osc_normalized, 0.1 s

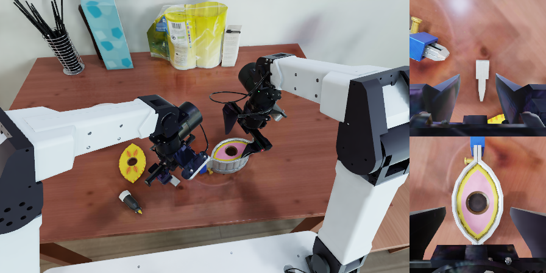R 326 -162 88, -11 32 -94, 94 33 0, 87. L 273 13 51, 2 -2 -100, -70 71 -3, 44. Camera -35 -37 623, 59 -6 -80, -11 -99 0

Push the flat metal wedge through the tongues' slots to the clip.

[0.000, 0.000, 0.000, 0.000, 0.000, 0.000, -1.00, 0.001, -0.003, -0.001, 0.000, 0.000, 0.000, 0.00]
